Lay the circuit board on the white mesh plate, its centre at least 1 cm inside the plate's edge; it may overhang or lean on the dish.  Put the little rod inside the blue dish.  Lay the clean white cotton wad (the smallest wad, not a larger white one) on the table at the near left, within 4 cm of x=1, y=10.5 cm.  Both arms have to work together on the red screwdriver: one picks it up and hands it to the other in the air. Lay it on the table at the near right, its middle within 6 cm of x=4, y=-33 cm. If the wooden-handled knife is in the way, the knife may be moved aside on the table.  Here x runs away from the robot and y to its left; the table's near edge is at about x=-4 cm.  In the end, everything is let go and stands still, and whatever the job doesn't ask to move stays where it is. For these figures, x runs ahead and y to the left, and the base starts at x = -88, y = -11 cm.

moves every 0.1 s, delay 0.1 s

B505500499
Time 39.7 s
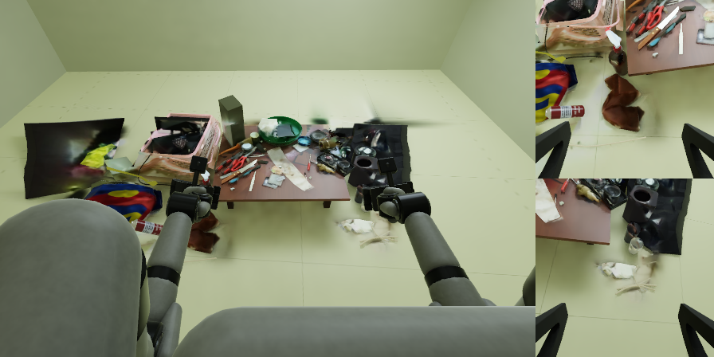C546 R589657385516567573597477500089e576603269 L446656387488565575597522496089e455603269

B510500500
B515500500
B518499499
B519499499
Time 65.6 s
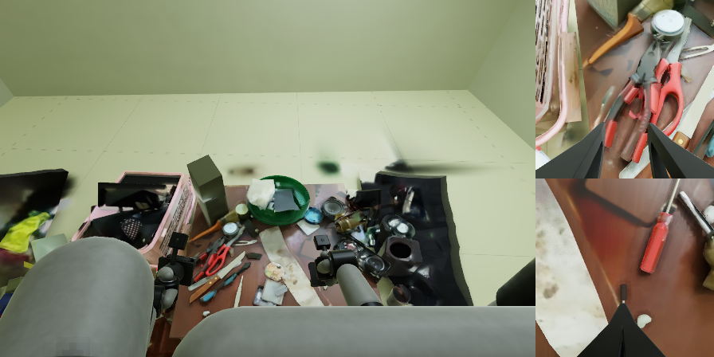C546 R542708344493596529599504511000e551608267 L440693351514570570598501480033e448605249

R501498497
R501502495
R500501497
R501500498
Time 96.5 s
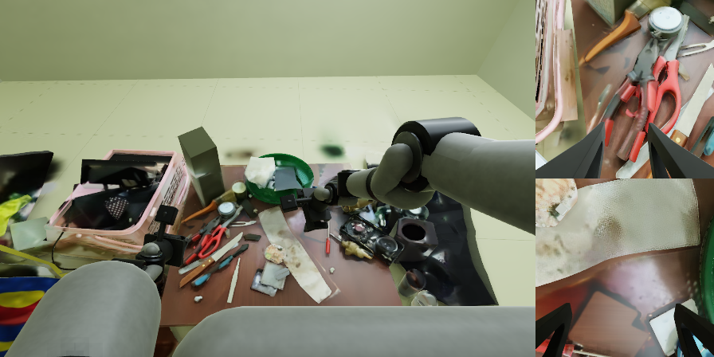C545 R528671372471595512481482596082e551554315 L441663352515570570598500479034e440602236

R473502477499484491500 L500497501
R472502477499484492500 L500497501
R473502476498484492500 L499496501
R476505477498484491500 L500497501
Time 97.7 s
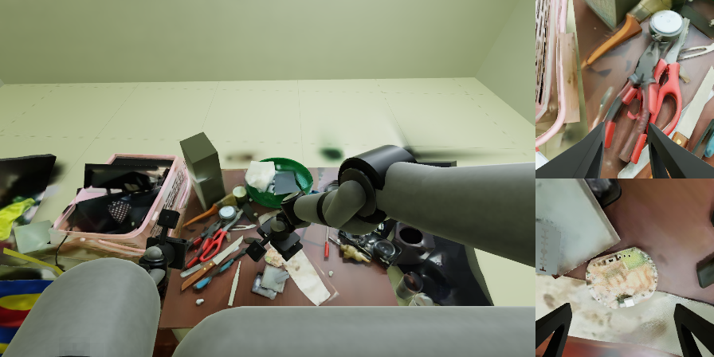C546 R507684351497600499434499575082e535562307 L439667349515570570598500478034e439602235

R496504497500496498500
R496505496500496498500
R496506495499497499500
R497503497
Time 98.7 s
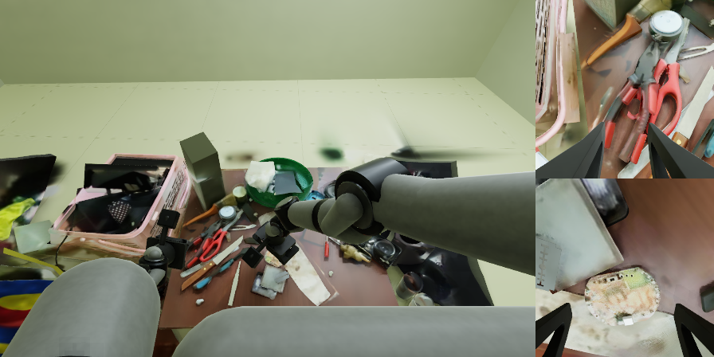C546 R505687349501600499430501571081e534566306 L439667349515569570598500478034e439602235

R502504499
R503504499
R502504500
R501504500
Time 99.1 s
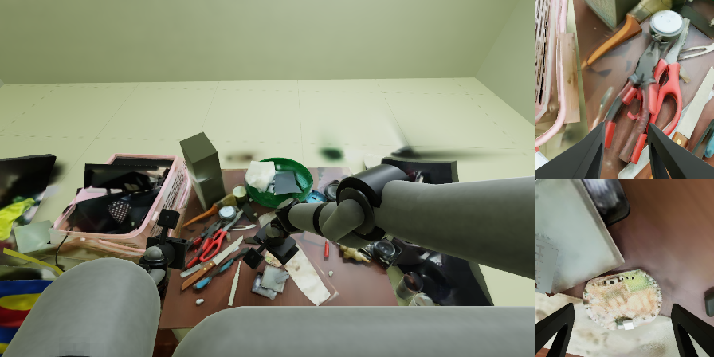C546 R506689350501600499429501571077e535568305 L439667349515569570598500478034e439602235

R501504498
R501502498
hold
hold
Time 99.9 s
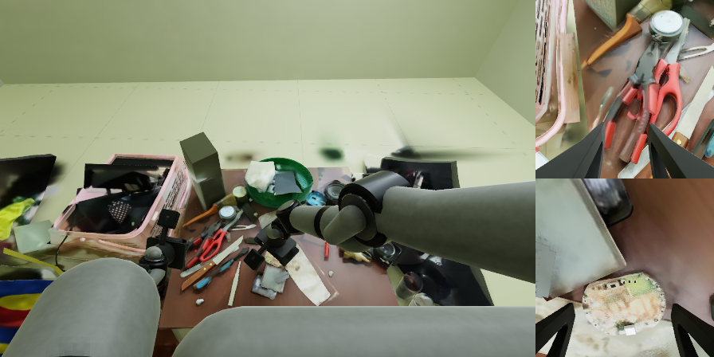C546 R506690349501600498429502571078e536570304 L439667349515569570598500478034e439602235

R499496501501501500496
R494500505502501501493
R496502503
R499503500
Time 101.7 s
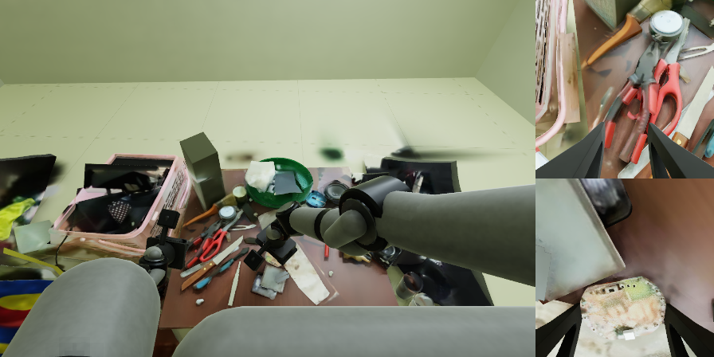C546 R506691350501600499429501571065e536571303 L439667349515569570598500478034e439602235

R500500499500500500495
R500492499500500500506
R499483499
R499477502
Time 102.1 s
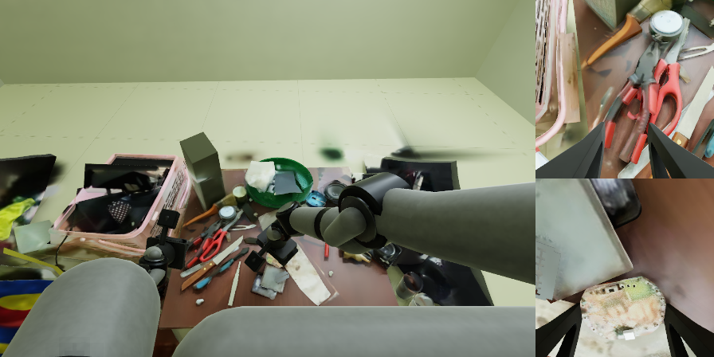C546 R507690348503600498429504570065e535569304 L439667349515569570598500478034e439602235

R494474508
R493482508
R495491505
R496497501
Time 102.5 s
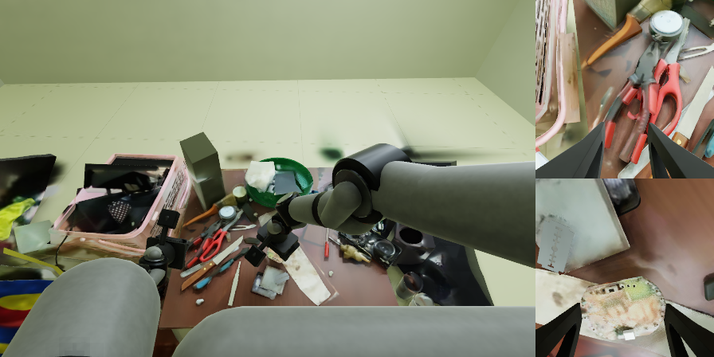C546 R507684349503600499428503570065e533561307 L439667349515569570598500478034e439602235

R496498500
R496498501
R496498501
R496497501
R496497502
R496498501
R496497501
R496498501
R495498502
R496497502
R497497502
R496497501
R496498501
R496493501501501504500
R496488502502501505500
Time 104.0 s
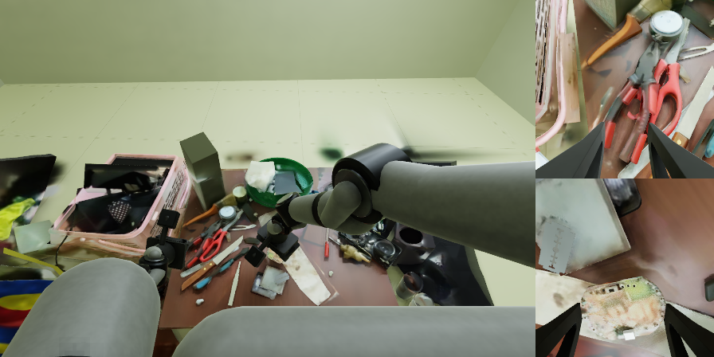C546 R507684349502600499429503570065e533560307 L439667349515569570598501478034e439602235

R499487506503504504500
R501488507503507503500 L500497499
R508490512505513502500 L501496501
R514491515506517502500 L501497501
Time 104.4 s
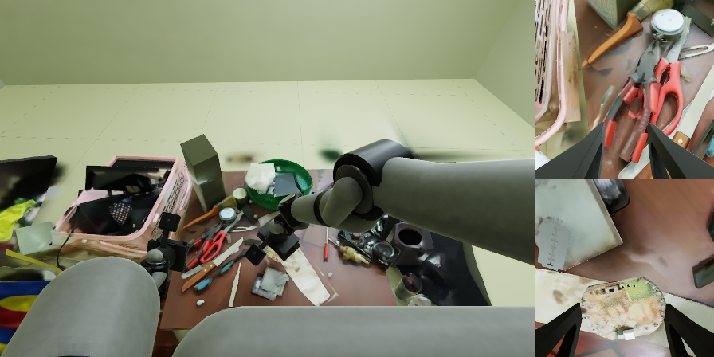C548 R506691346499600502433498574065e532567303 L437678344514569570598501480034e439610231

R516493516506519503500 L501497500
R517496517506519503500 L500496500
R518497518507519502500 L501498500
R518497519508520502500
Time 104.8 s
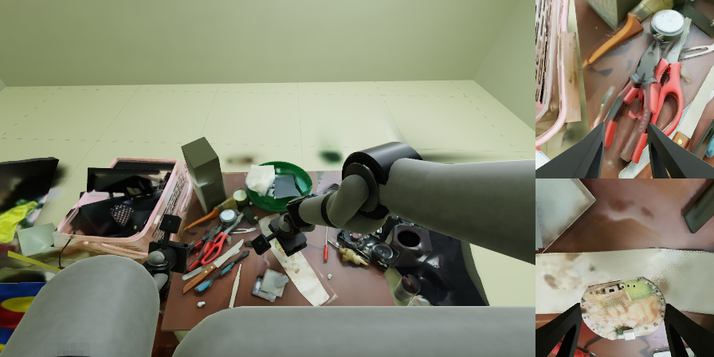C546 R513687357498599510453490588065e536563309 L438675348513570571598501481034e441605236

R517497519507520503500
R517498520507519503500
R518499520507519502500
R518500517507520502500
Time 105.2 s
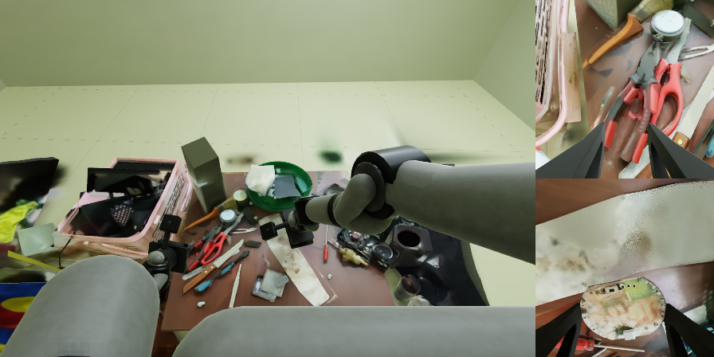C546 R521686365499598520478480596065e539564309 L438675348513570571598501481034e441605236

R518500516507520503500
R518499517507519502500
R519499517507519502500
R518499517507520502500
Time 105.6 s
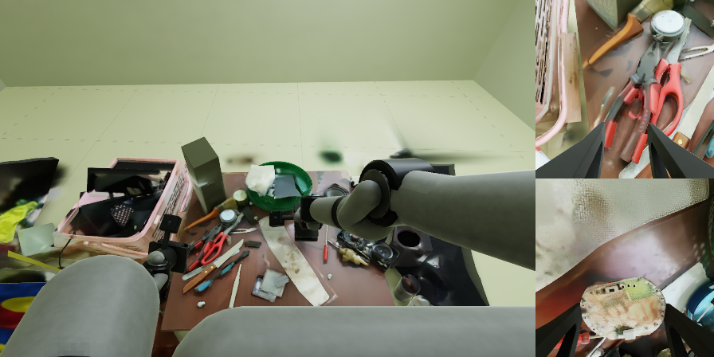C546 R528686372503596529505471596065e542569308 L438675348513569571598501481034e441605236

R519500516506520502500
R518500516506519502500
R518501515506519502500
R516501513506517502500
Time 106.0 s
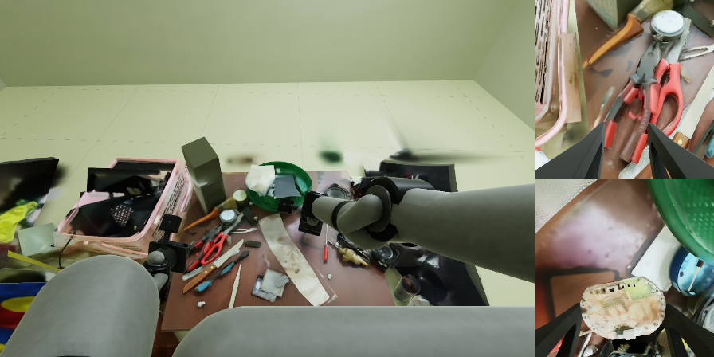C546 R536686379509593535531464588065e543575305 L438675348513569571598501481034e441605236

R511502506504512502500
R508503503502510502500
R507501505502510502500
R505501504502508501500
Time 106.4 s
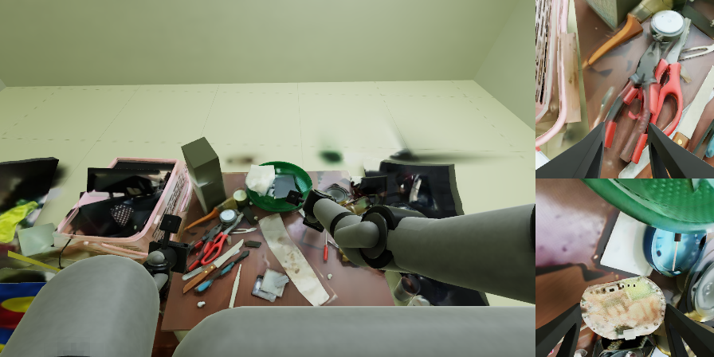C546 R542686383515591539546459579065e543584300 L438675349513569571598501481034e441605236

R502502505502507501500
R502501505502506501500 L499505497
R503501505503506501500 L499507495
R503501506503506501500e495513495 L499505495
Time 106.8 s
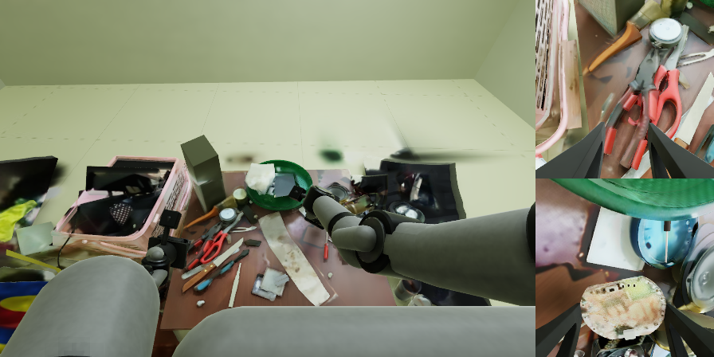C548 R544690379517590539554458573065e541591294 L438677345514568572598501479034e439611231

R504501506502507501500e495513496 L499504497
R501503502501504501500 L499504497
R498504500 L498505496
R498502500 L498505496
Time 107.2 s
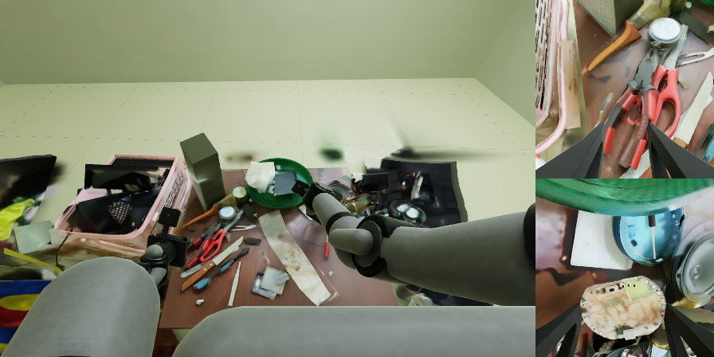C546 R548679385520589540559456568065e541584297 L440666350515568571598501478034e439602235

L498504497
L499503497
L499503497
L499504497
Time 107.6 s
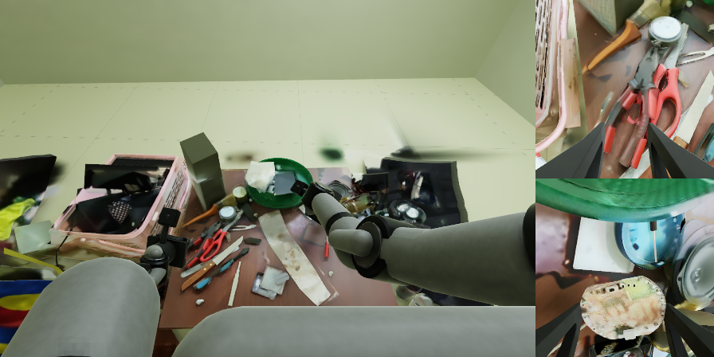C546 R547679385519589540559456568065e541584297 L440666350515568571598501478034e439602235

L498503497
L499503497
L499503497
L499503497
L499503497
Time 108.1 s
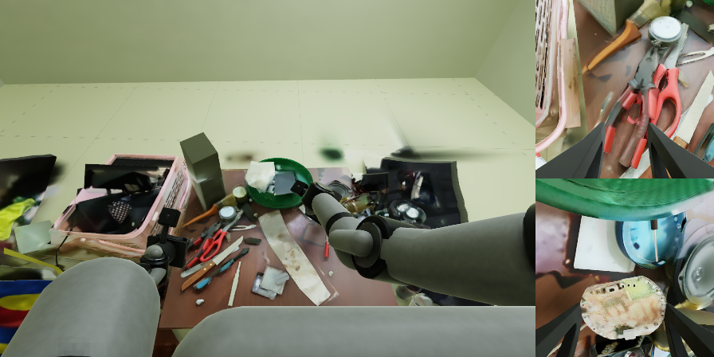C546 R547679385519590540559457568065e541584297 L440666350515568571598501478034e439602235

L499503497
L499503497
L499503498
L499502498
L499502499
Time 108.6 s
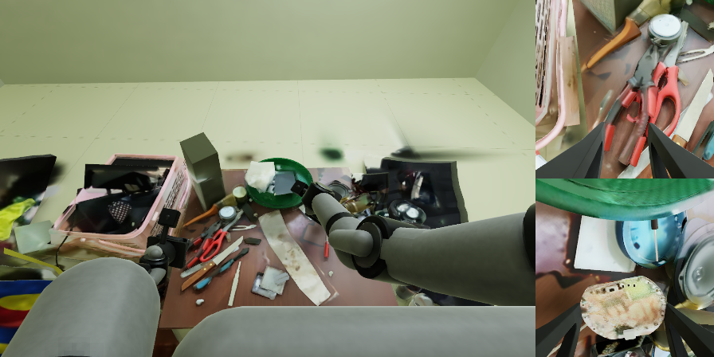C546 R547679385519590540560457568065e541585297 L440667350515569571598501478034e439603235

L499502499
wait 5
R496505505
R491509510
R488511513501499501500 L501503500
R488510509499500501500 L501507499
R491511508 L500508499
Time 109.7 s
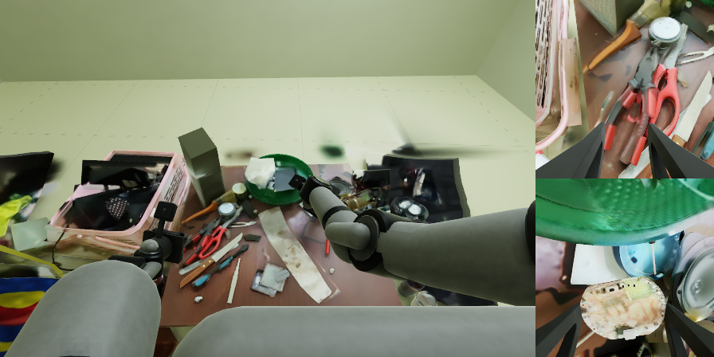C545 R547677391519589541560457567065e541584301 L441661353515569571598500479034e440603236

R493510508 L500506500
R492511508 L500505500
R493512505 L501506499
R493511504 L500506499
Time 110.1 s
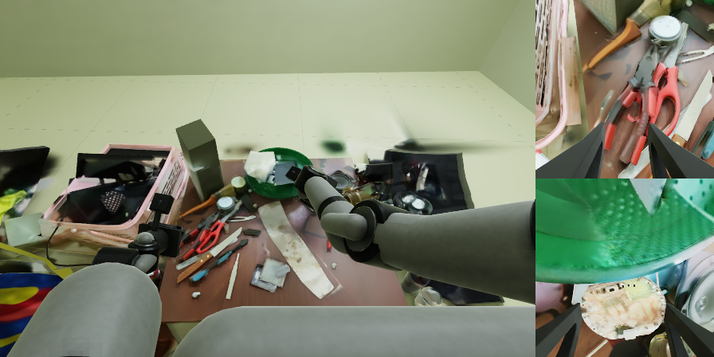C546 R542669392519590540559457568065e539578301 L439651349514569571598500480034e438600232

R495508503 L500505500
R495507503 L500504500
R496506503 L501503500
R496506501 L500502500
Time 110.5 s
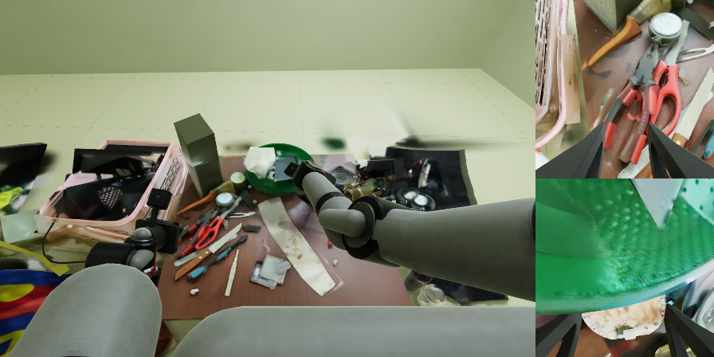C546 R542668394518590540559457568065e540579302 L440648349513569571598500481034e440601231

R497506500 L500503500
R497506499 L500502500
R498506499
R498504499
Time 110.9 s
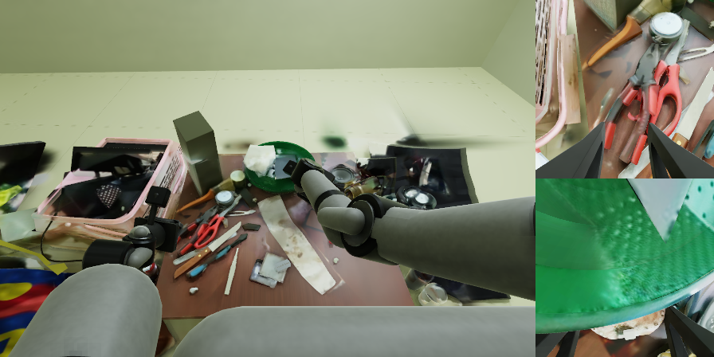C546 R539664393519589541560457567065e536576300 L438645348515569570598500479034e436599231

R499504499
R499504498
R499503498
R499503498
R499504498
R499504498
R499504497
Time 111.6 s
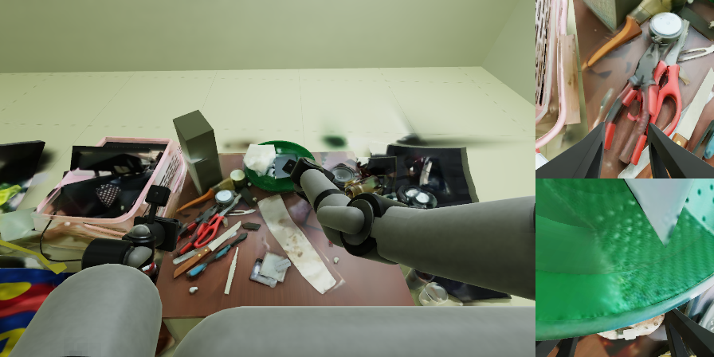C546 R540666392519589541560456567065e537578300 L439647347514569571598501479034e437601230

R499504497
R499504497
R499504497
R499504498
R499503498
R498504498499499500514
R498503498499499500508
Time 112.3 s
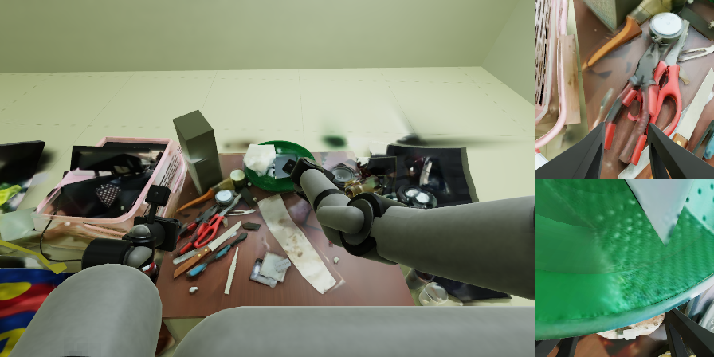C546 R540666392519589541560456567067e537578300 L439647347514569571598501479034e437601230

R499503498
R498505497
R498504497
R498504498
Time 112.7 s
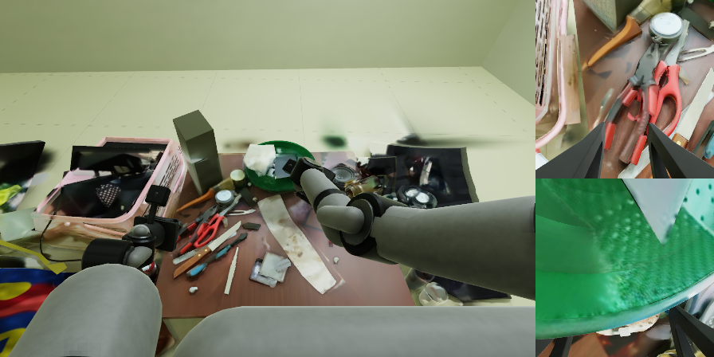C546 R541666392519589541559456567073e537578300 L439647347514569571598501479034e437601230

R499504497
R498504497
R498504497
R498504498
R499504497
R499503498
R499503498
R500503498
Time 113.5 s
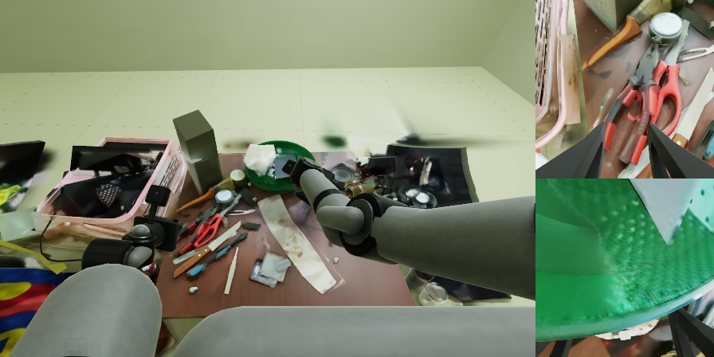C546 R540667392519590540559457568073e537578300 L439647347514569571598501479034e437601230

R500503499
R500503499
R500502499
R499502499
R500502499
R500502499
R500502499
R500502499
R500498499501501501500 L510502499498502501514
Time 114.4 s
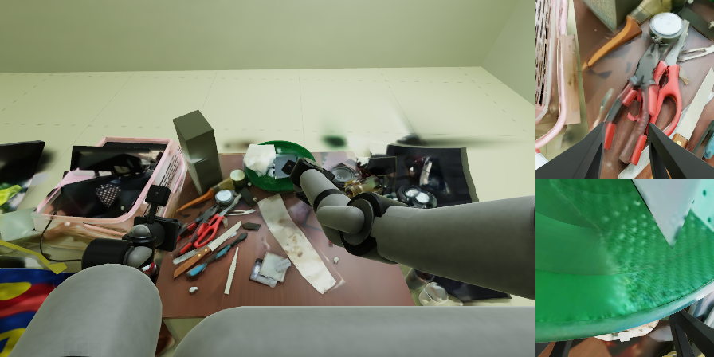C546 R540667392519590540559457568073e537578300 L439647347514569571598501479034e437601230

R500494499503503503500 L521504497497504502514
R499487497502502502500 L530503496496506502509
R497483495 L529498498496506504500
R497481496 L528495500497506504500
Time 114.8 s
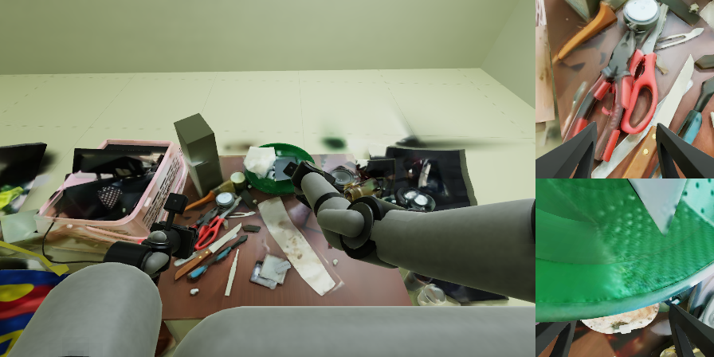C546 R541667394518589541561457567073e539579301 L451652346517574566597500475047e440600232

R498477494501499501495 L528494501498506504500
R499473490501499502495 L530496500497506504500
R502479479499500503492e523387557 L533500499496506503500
R508501476497501501492e519363578 L520498501499503502500
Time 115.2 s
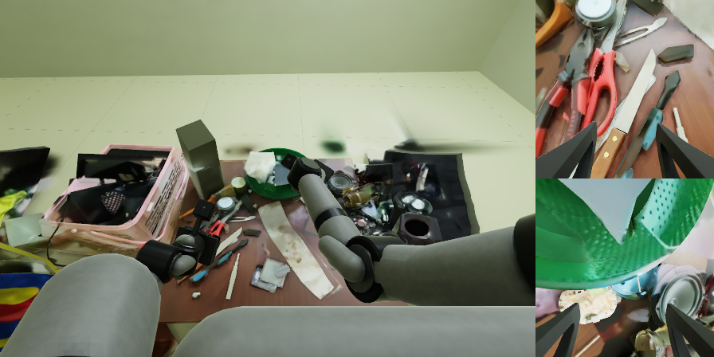C546 R535658394514588546562456566067e540585294 L463657345520578559594503465047e438598237

R537496479498502498492e515341588 L518496502499503503500e498500511
R568480485502505496492e507346579 L526495501498505504500e499498515
R575483490502508495492e494371565 L524492502499504500500e496503512
R582490495502512493492e484401552 L505489506e490510507
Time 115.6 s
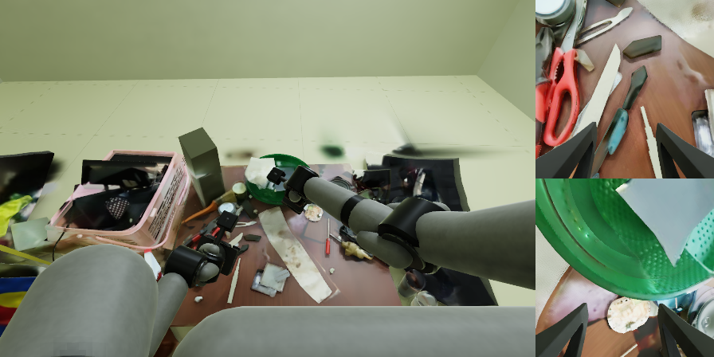C545 R527669388501590543558464573054e553578303 L475670345522582553590504458047e441603244

R580482512506515492492e487430541 L496493507e489516504
R558467532511511493492e497449535 L499498503e490517503
R531471525508505498492e506457531 L514503500498503502500e497509510
R510488504505500503492e507462528 L513505499498503502500e501497510
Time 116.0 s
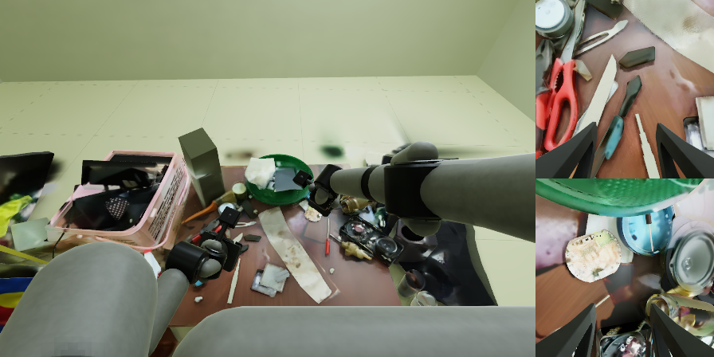C545 R548667386513589543564459565041e550562308 L476668346522581554590504457047e441602245

R505495497503499502492e505464527 L508500502e502492507
R517492498502501502492e507461528 L512496504500502502500
R513490499503499502493e506460528 L514496503500502502500
R521492492503499503500e511459526 L525495502498504501500
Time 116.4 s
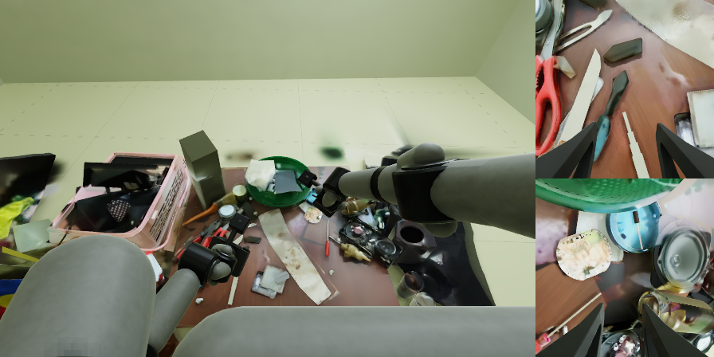C546 R552667384509588547564458565029e556561306 L483673342521584550589505455047e445601246

R516493490502499503500e508461526 L513492504500503502500e509483511
R522491491502500503500e511460527 L524491504499504501500e513483513
R512490497503500503500e506463529 L516495504
R506491500e502466530 L512495503
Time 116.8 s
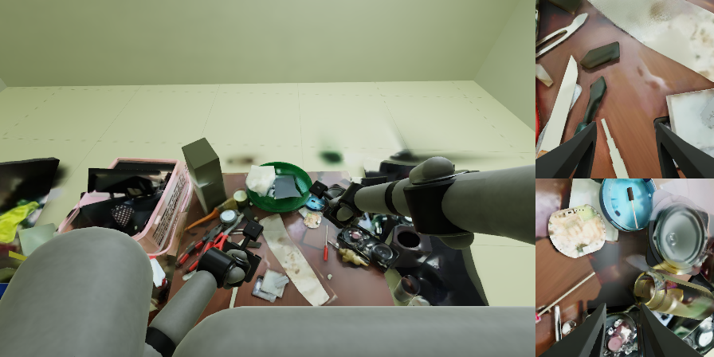C546 R554677380505587549565460565027e556567304 L484683342521586547587506451047e445606249

R514491499504500503500e504468529 L516498502499503501500e513484511
R523489501507499504500e510468525 L528508497496505503500e524472520
R517490497504499503500e507468525 L523503498497504501500e525468515
R522490491503499503500e510466524 L525491506500504501500e530464515
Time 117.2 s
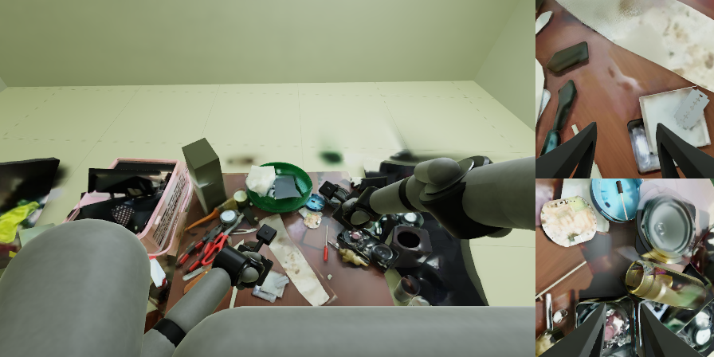C546 R562670377501585553566460564027e562560302 L495682338521589541584505447047e450601253

R515492491e505468526 L517490507501503501500e523471511
R523492488502500503500e509468525 L529493501498504500500e527471514
R530489485503500504500e513467524 L536496499497506501500e531472519
R534489482503499505500e517467524 L544496498496508501500e534473522
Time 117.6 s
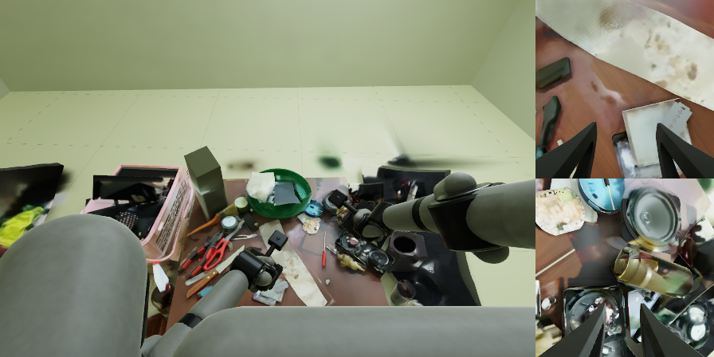C546 R561681375497582557569460561027e558571300 L495696340520590538580507441047e448608261

R526491489e511471528 L530491505499505499500e523481515
R521491492502499502500e509473529 L529492506499504500500e524482516
R519490492504498505500e511475528 L533499500497506502500e530481520
R525491487504499506500e514476526 L543499498496508501500e537479523
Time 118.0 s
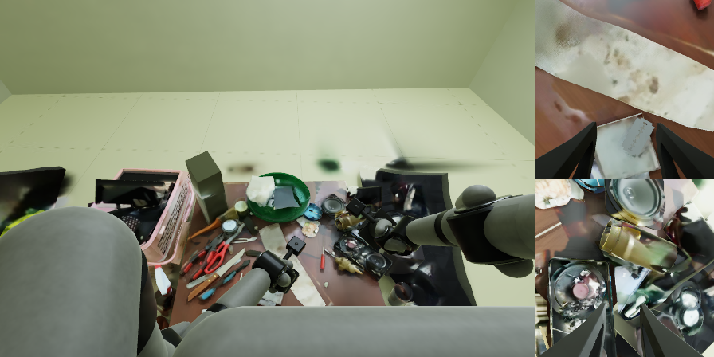C546 R577682371491580560569461561027e572572297 L512701337519593532577506437047e465606265

R522495489e510478529 L532493504499505499500
R516495492501499501500e506479531 L530494506499505500500
R510493502503499502500e505482532 L531504500496506502500e536480524
R510490508505499503500e504484530 L536513495495507503500e552465533
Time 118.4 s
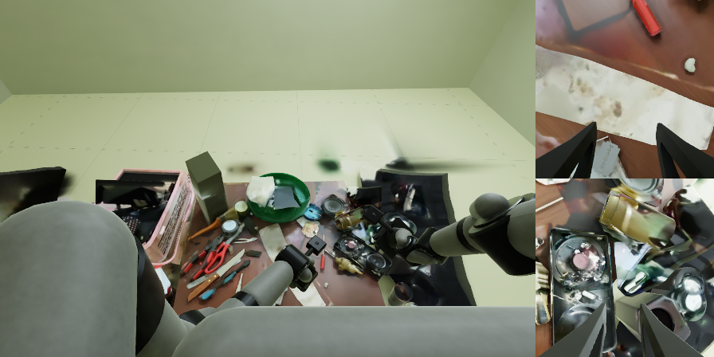C546 R585681362487579560570464562027e577569292 L525700334520594526572504431047e475603268

R510494499e502482530 L527500502498504501500e542467520
R511501488e501480531 L533491508499504498500e543466523
R503500493e500481534 L532500505499505499500
R499498500e498481536 L531506495497506500500
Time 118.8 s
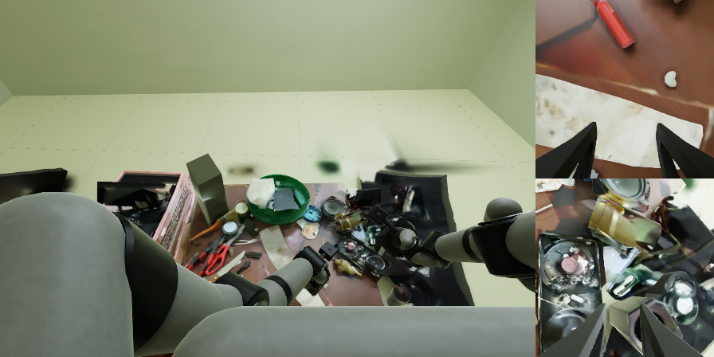C546 R590682367487577562571463561027e579573296 L535706339517596521567504426047e490597284

R499496509e497484536 L523506497499505498500e559489483
R496495514504500500500e496486535 L511506498499503498500e554485481
R500499501e497483533 L511500494499502498500e547482482
R505504488e499481532 L516498488497501497500e537484487
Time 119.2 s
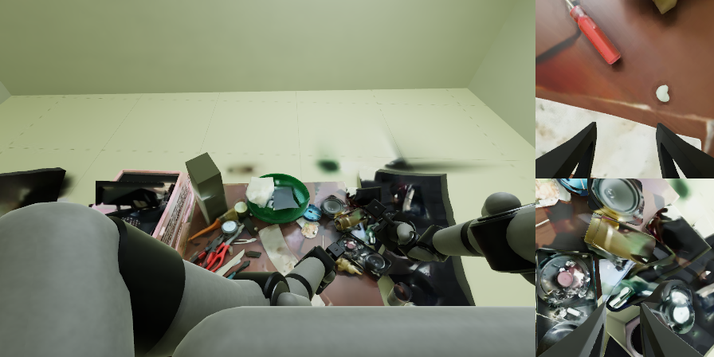C546 R585679366485575565570462560027e578571292 L536707335516597521565506424047e498595279

R505501492e500480534 L517498488497502497500e523489494
R503498499e500481536 L517496492498501496500
R502497502e500481536 L511496498
R503498501e500481536 L505498499
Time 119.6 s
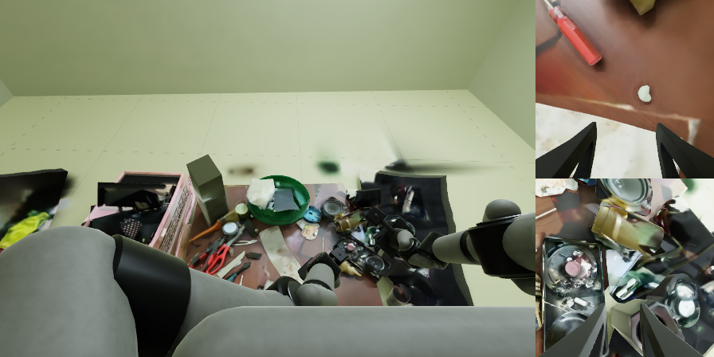C546 R588682367486576563570463561027e579574295 L541709339518596519563503422047e506595281

R502499503e499484536 L502505490e494491517
R500496511503501500500e497486536 L502514482496500499500e486481537
R498499501e497483535 L486508494498502504500e495475534
R501503491e499482534 L502488517504502501500e505482517
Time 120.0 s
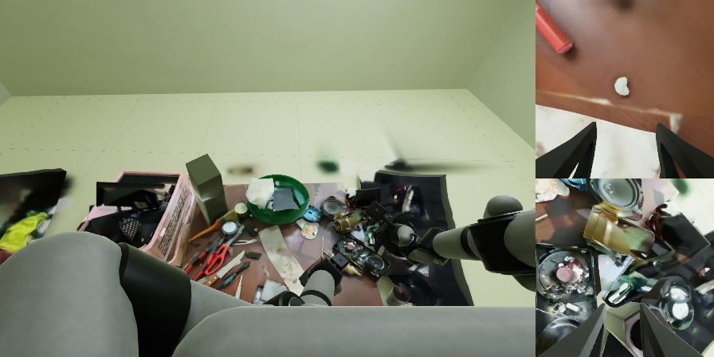C546 R588680370486575565571462559027e579572296 L538712333517597514564500423047e506597277

R501501496e500482535 L526482517504502495500
R500498502e500482536 L510492507502501498500
R501498501e500482536
R502498503e499484536 L502508485497499499500e493492515
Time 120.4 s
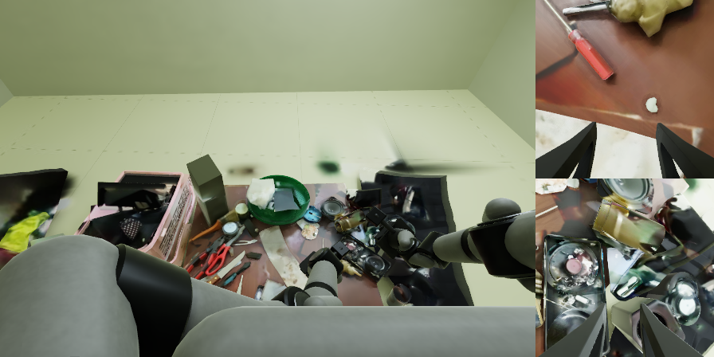C546 R588683366486577562570464561027e579573295 L541705342519596521563505422047e508596278

R501496510e497486536 L502516480496500499500e485481536
R499498503e497483535 L486508493498502503500e494474534
R501503492e499482534 L500488517504502501500e504481518
R500502494e500482535 L524482517504502496500
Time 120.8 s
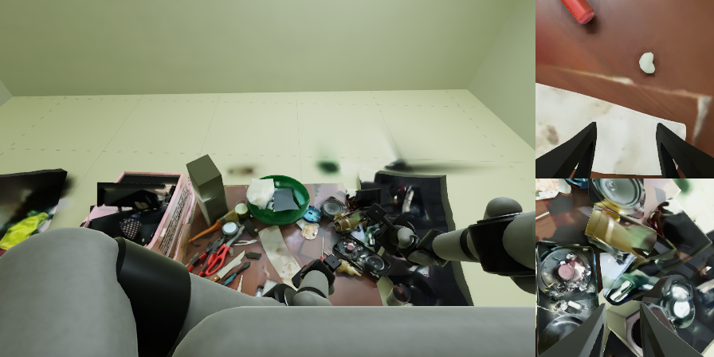C546 R588682369487576564571462560027e579573296 L537712334516597516564502423047e505596280

Re500482536 L510492507
R500496504e500482537
R500497503e499482537 L499499502e505502492
R501496509e498485536 L497497515503502500500e517509473
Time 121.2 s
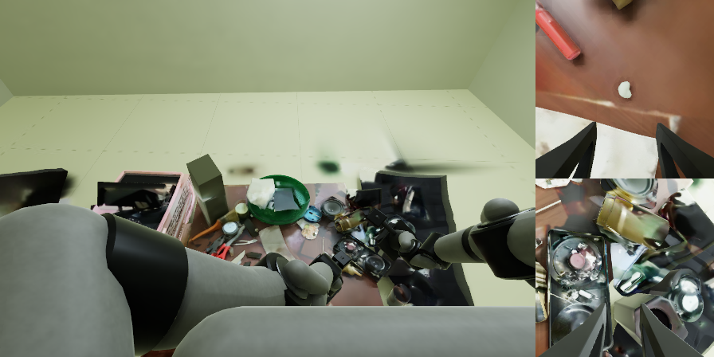C546 R589682367487577562571464560027e579572295 L541709335518597517563501423047e503591288

Re498483535 L504497501e513508475
R500503494e499483535 L512505479495500497500
R501501498e500483535 L501505487496500500500
Re500482536
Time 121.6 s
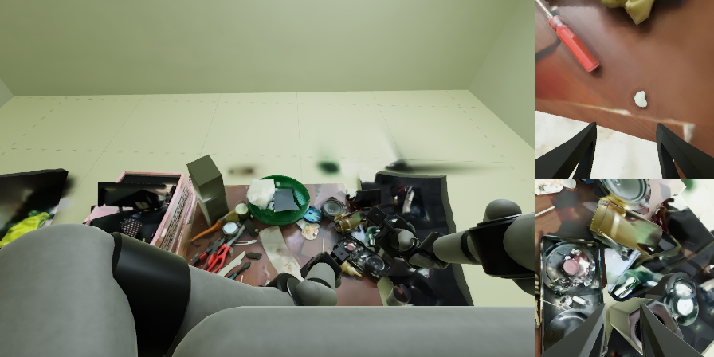C546 R589683367487577563571463560027e579573295 L542710336519597517563501423047e506594283

R499497506e498483537 L498496511e510503486
R501496510503500500500e497486536 L497497517504502500500e521511465
Re497483535 L504500496e516512465
R500503491e499482534 L513506475495500496500e506507480
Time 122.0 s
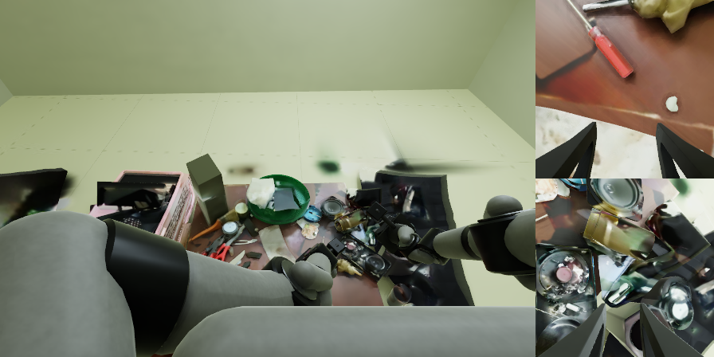C546 R588680370487575565571462559027e579572296 L540706344517596522563507422047e506591286

R500501496e500482535 L502507482496500499500
Re500482536 L499501496
R501498502e500482536 L502498501
R502499503e499484536 L504504491e494491516
